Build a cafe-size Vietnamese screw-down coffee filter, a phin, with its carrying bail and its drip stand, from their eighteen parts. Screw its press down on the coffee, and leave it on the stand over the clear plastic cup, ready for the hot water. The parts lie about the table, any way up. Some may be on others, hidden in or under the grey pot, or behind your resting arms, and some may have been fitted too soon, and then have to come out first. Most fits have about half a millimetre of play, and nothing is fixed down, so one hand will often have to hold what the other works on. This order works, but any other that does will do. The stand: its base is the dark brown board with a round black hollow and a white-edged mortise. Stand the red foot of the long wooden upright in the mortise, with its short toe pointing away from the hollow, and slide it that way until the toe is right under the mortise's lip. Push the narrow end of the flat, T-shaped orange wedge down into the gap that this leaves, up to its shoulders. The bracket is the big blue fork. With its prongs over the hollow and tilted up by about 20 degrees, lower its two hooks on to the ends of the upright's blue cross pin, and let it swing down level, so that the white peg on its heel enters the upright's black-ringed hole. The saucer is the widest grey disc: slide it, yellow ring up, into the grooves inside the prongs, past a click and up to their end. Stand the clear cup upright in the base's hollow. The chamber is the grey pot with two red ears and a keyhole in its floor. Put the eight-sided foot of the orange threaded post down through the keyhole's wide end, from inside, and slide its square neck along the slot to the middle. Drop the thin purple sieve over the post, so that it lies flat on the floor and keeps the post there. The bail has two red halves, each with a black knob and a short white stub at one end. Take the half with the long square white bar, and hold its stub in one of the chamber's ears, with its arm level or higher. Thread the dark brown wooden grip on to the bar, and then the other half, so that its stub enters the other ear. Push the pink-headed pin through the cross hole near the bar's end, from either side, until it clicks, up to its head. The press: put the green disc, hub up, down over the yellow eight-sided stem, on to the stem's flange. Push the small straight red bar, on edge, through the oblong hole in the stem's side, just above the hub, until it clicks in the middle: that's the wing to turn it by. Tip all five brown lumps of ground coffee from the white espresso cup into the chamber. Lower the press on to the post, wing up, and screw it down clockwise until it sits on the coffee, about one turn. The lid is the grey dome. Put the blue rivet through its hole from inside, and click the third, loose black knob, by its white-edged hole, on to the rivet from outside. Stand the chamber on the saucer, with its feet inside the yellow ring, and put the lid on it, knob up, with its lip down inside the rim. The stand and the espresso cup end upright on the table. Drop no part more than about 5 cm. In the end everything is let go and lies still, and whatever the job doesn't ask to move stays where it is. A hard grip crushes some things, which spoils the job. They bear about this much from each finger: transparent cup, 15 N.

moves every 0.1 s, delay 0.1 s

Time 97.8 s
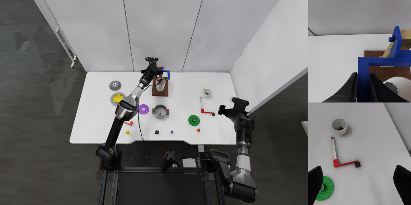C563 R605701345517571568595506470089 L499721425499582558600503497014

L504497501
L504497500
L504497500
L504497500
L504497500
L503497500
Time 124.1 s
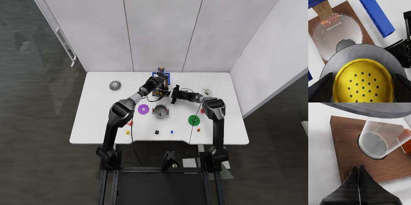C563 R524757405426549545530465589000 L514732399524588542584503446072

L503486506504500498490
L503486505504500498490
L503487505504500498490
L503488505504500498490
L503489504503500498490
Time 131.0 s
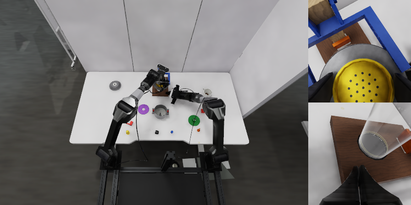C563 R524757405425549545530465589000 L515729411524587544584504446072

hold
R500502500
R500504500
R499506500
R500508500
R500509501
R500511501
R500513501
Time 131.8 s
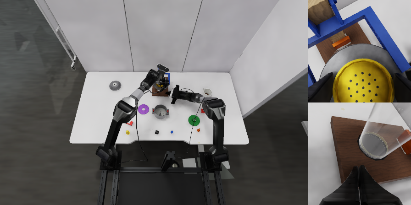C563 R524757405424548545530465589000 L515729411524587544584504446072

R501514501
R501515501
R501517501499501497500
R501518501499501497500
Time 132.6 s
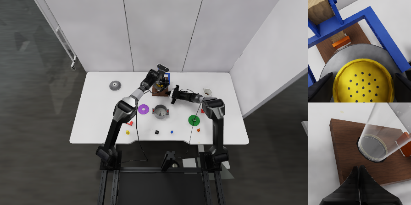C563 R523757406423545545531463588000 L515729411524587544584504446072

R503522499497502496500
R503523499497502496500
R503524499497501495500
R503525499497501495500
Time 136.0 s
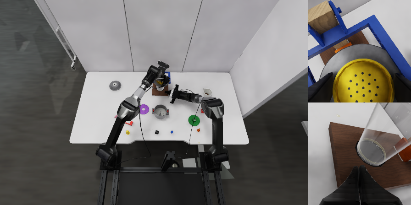C563 R522757408421540547531461587000 L516728418525587543584503445072

R506539493493502492500 L499502501
R506539493493502492500
R506539493493502492500
R506539493493502492500
R506539493493503492500
R506539493493503492500
R506539493493502492500
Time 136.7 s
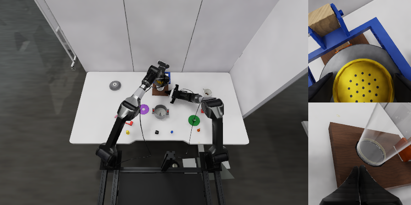C563 R522757408421540547531461586000 L516728418525587543584503445072

R506541491492502492500
R506544489492501491500
R506544489492501491500
R506546487491501491500
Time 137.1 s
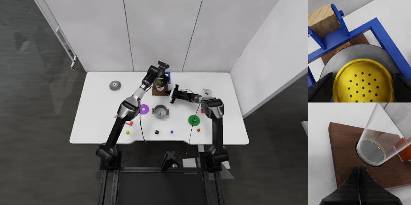C563 R522757408421540547531461586000 L516728418525587543584503445072

R506548485491500490500
R506549485491500490500
R506548485491500490500
R506548485491500490500
R506548485491500490500
R506548485491500490500
R506548485491500490500
R506548485491500490500
R506548485491500490500
R506548485491500490500
R506548485491500490500 L499499503501500500490
R506548485491500490500 L498497505502499500490
R506548485491500490500 L498496506503499499490
R506548485491500490500 L498495507503499499490
R506548485491500490500 L499495507503500499490
R506548485491500490500 L499495506503500499490
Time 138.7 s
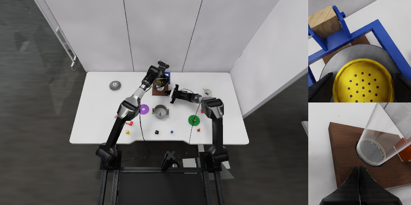C563 R522757408421540547531461586000 L516728419525586544584504445072

R506548485491500490500 L499494506503500499490
R506548485491500490500 L499494507504499499490
R506548485491500490500 L499494507504499499490
R506548486491500490500 L499494507503499499490
R506548486491500490500 L499494507503500499490
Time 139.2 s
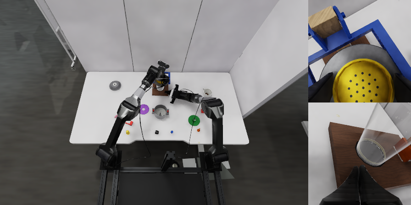C563 R522757408421540547531461586000 L516728419525586544584504445072

R506548485491500490500 L499494507503500499490
R506548485491500490500 L501496504
R506548485491500490500 L503498501501500499490
R506548485491500490500 L503499499500501499490
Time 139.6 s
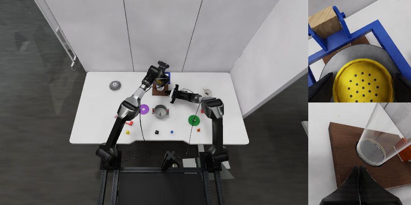C563 R522757408421540547531461586000 L516728419525586544584504445072

R506548485491500490500 L504500497499501499490
R506548485491500490500 L504501497
R506548485491500490500 L504501496
R506548485491500490500 L504501496
R506548485491500490500 L504501496
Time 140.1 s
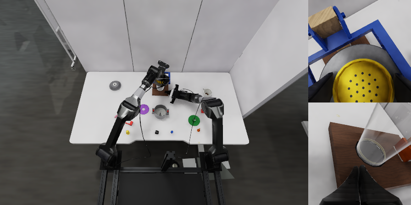C563 R522757408421540547531461586000 L516728419525586545584504445072

R506548485491500490500 L504501496
R506548485491500490500 L504501496
R506548485491500490500 L504501497
R506548485491500490500 L504501497
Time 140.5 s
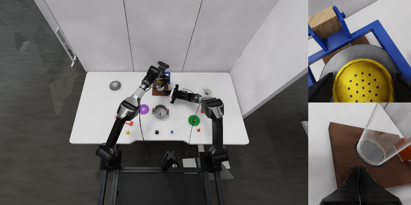C563 R522757408421540547531461586000 L516728419525586545583504445072

R506548485491500490500 L503501497
R506548485491500490500 L502501498
R506548485491500490500 L502501498
R506548485491500490500 L502501498
R506548485491500490500 L501501498
R506548485491500490500 L501501499
R506548485491500490500
R506548485491500490500
R506548485491500490500
R506548485491500490500
R506548485491500490500
R506548485491500490500 L499500502
R506548485491500490500 L498499506501500500490
R506548485491500490500 L497498507
R506548485491500490500 L497497508502499500490
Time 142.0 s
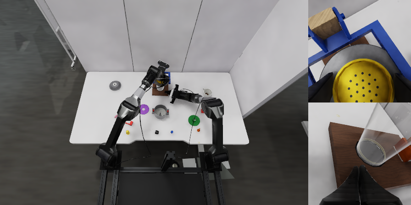C563 R522757408421540547531461586000 L516728419525586544583504445072

R506548485491500490500 L497497508
R506548485491500490500 L497496508503499500490
R506548485491500490500 L496496508504499500490
R506548485491500490500 L496495509504499500490
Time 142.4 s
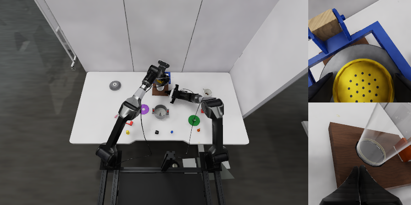C563 R522757408421540547531461586000 L516728419525586544583504445072

R506548485491500490500 L497495508504499499490
R506548485491500490500 L497495508504499499490
R506548485491500490500 L497495508504499499490
R506548485491500490500 L497495508504499500490
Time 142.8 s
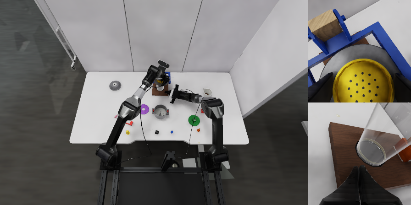C563 R522757408421540547531461586000 L516728419525586544583504445072

R506548485491500490500 L497495508504499500490
R506548485491500490500 L497495508503499499490
R506548485491500490500 L497495507503499499490
R506548485491500490500 L497495507503499500490
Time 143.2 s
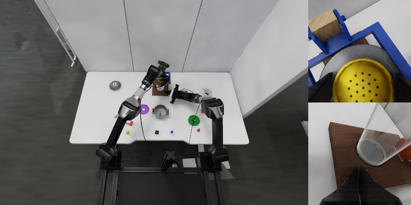C563 R522757408421540547531461586000 L516728420526586545583504445072

R506548485491500490500 L498496506
R506548485491500490500 L497496506
R506548485491500490500 L497496506
R506548485491500490500 L497496506
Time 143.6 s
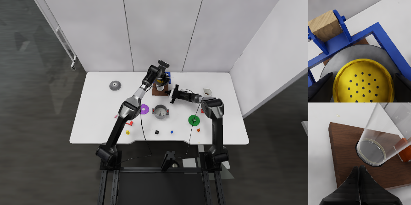C563 R522757408421540547531461586000 L516728420526586545583504445072

R506548485491500490500 L498498503502500500490
R506548485491500490500 L499499501501500500490
R506548485491500490500
R506548485491500490500 L499499502
R506548485491500490500 L499499502
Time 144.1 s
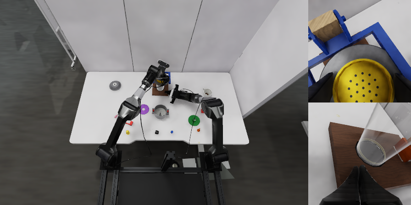C563 R522757408421540547531461586000 L516728420526586545583504445072

R506548485491500490500 L499499502
R506548485491500490500 L499499502
R506548485491500490500 L499499502
R506548485491500490500 L499499502
R506548485491500490500 L499499502
R506548485491500490500 L499499502
R506548485491500490500 L499499501500500500514
R506548485491500490500 L499499501500500500514
R506548485491500490500 L499499501500500500512
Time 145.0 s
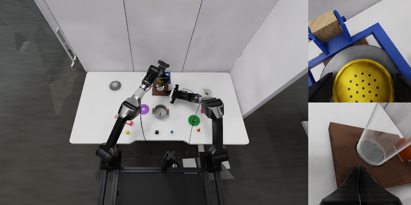C563 R522757408421540547531461586000 L516726422527584548584505445083

R506548485491500490500 L499505496
R506548485491500490500 L500509492496500502500
R506548485491500490500 L502510491495501502500
R506548485491500490500 L502508491496501502500
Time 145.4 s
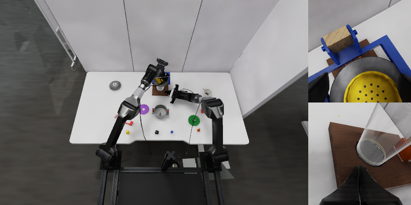C563 R522757408421540547531461586000 L515727423526584548584505446084

R506548485491500490500 L503502494
R506548485491500490500 L502501496
R506548485491500490500 L501500497
R506548485491500490500
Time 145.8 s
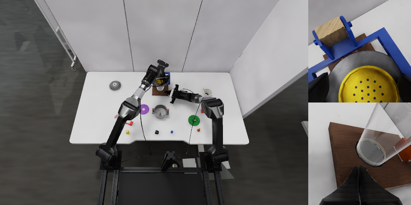C563 R522757408421540547531461586000 L515728421525585546584505446084

R506548485491500490500
R506548485491500490500 L501496502
R506548485491500490500 L501495502
R506548485491500490500 L501496502
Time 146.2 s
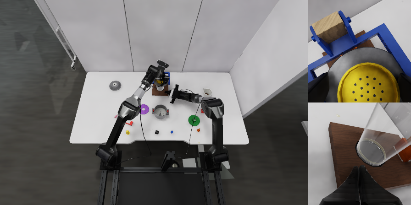C563 R522757408421540547531461586000 L515729420524586545584505446084

R506548485491500490500 L501496502
R506548485491500490500 L501497502
R506548485491500490500
R506548485491500490500
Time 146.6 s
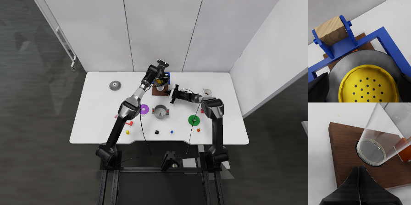C563 R522757408421540547531461586000 L515727421525585547584505446084

R506548485491500490500 L499504499
R506548485491500490500 L499505499
R506548485491500490500 L499505499
R506548485491500490500
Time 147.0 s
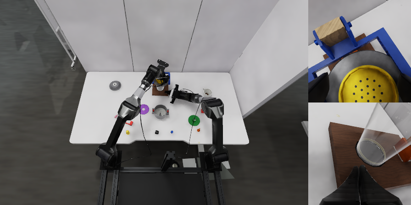C563 R522757408421540547531461586000 L515727421525585546584505446084

R506548486491500490500
R506548485491500490500
R506548485491500490500
R506548485491500490500 L500498500
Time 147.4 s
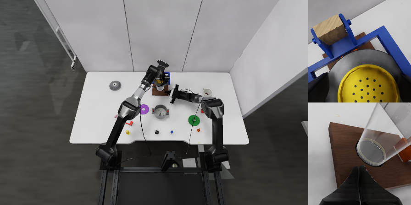C563 R522757408421540547531461586000 L515728421525585546584505446084

R506548485491500490500 L500498500
R506548485491500490500
R506548485491500490500
R506548485491500490500
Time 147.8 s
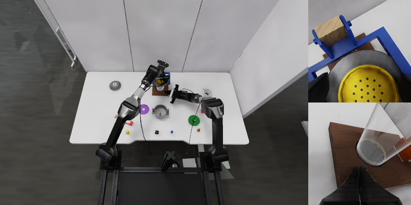C563 R522757408421540547531461586000 L515728421525585546584505446084

R506548485491500490500
R505522492495500495500 L498490494
R504495498500500500500 L496479487
R503481489497501499500 L477467488501497499500
R501468479494502498500 L460458492502494498500
R495455466491504498500 L442456495502490498500
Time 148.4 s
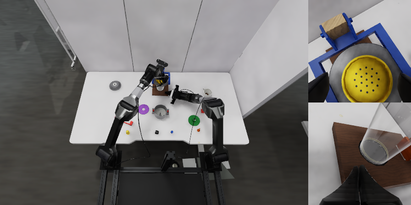C563 R523756403422544545531465588000 L511719416525585546584505446084

R488443458490506499500 L429457497502487498500
R486448446487509499500 L424462492502486498500
R488458439485511499500 L426465486502486498500
R496480434481514497500 L427470479502486498500
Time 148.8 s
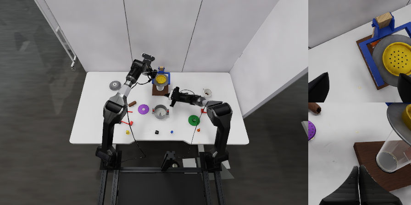C563 R519740386426552543537478590000 L487705415519583552591505459084

R502496433479516496500 L429472474502486498500
R508510439480516495500 L430476467502486497500
R512516446482516495500 L431479463502486497500
R509516464487513496500 L435484457503485497500
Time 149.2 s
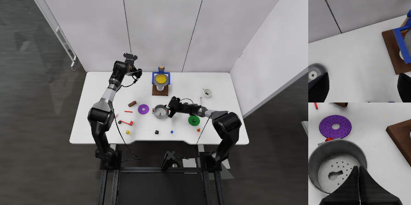C563 R520743364436567539549496587000 L463695405512582556596505473084

R505513478491511498500 L437488453503485498500
R499506494496508500500 L441494447503485498500
R495502502500505501500 L443498444503484498500
R495499505 L449505440503484498500
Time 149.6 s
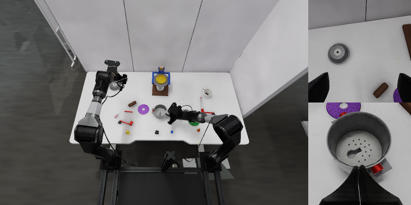C563 R521747358441571539557502582000 L443691387503579561599505489084

R497499505 L453509438503484498500
R498499503 L460515439503484498500
R498499503 L466518441503485498500
R498499503 L474519450503487498500
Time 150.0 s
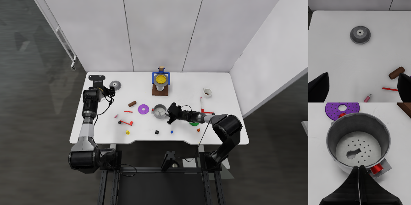C563 R520747358441570540557502582000 L428694366493577563600504506084

R498499503 L479519456503488498500
R499499503 L484520462502489499500
R499499503 L486521463502490499500
R499498503 L491515477501493499500
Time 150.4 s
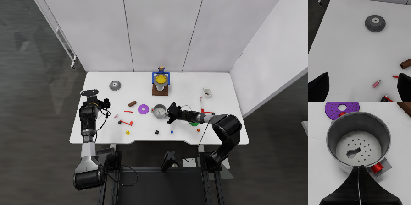C563 R520748358441571540558502582000 L422701352486575564598503519084

R499498502 L494508489501496499500
L498502499
hold
hold
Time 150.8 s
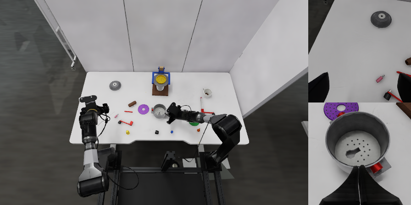C563 R520748359442571540558501582000 L420702349484574565598502522084

hold
hold
hold
hold
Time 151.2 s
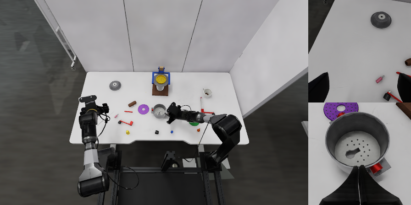C563 R520747359442571540558501582000 L420702349484574565597501522084

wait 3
R497500502500500500540
R493500505500500500540
R491500506500499500540
R490501506499499500540
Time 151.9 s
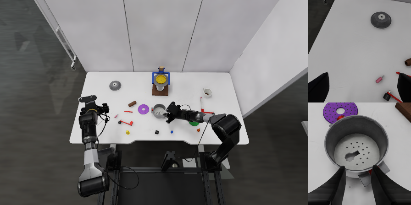C563 R518747361441570541558502581044 L420702349484574565597501522084

R490502505499499499540
R490503505499499499539
R491504505500499499522
R492506504500499499508
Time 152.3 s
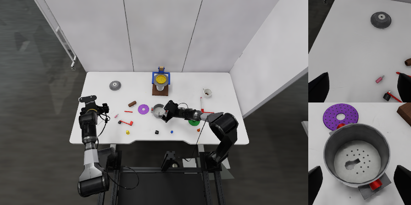C563 R515747363441570540558503581097 L420702349484574565597501522084

R493508504
R493509504
R493509504
R493509505
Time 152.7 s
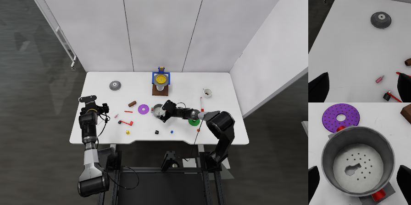C563 R512750364441571539557502582098 L420702349484574565597501522084

R493509505
R493509505
R493509505
R493508504
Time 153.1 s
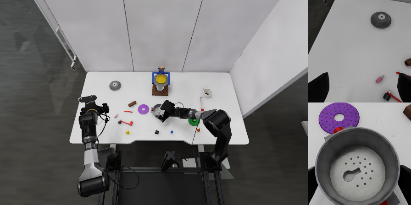C563 R510753366442571539557502582098 L420702349484574565597501522084

R493507504
R494506503
R496503502
R497501500
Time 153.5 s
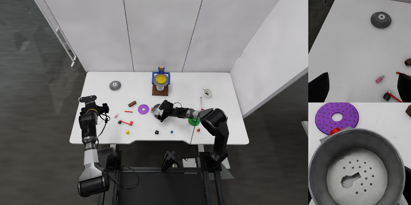C563 R509755367442571539557502582098 L420702349484574565597501522084

hold
hold
hold
hold
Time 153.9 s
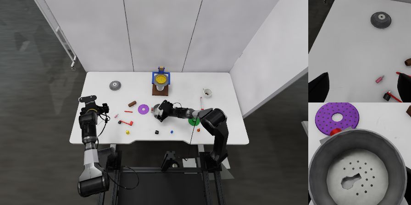C563 R509755367442571539557502582098 L420702349484574565597501522084

hold
R498500500500501501500
R498499500
R498499500501501502500
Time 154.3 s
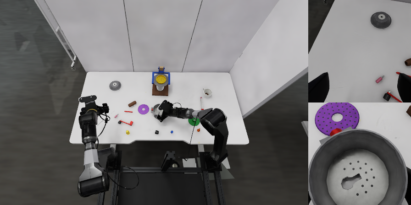C563 R508755367442571540558502581098 L420702349484574565597501522084

hold
hold
R500502499
R501503498
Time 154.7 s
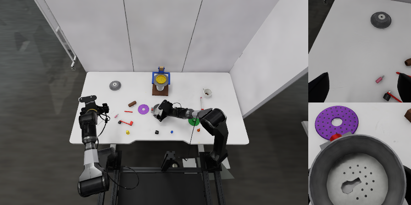C563 R508754367441570541558502581098 L420702349484574565597501522084

R501502498
R501501498
hold
hold
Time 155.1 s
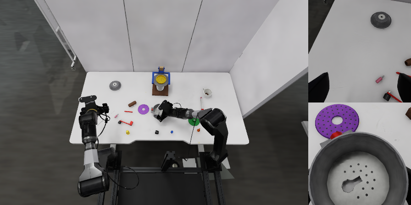C563 R508755367441570541558502581098 L420702349484574565597501522084

hold
R500499500500500500460
R500499500500500500460
R500499501500500500460
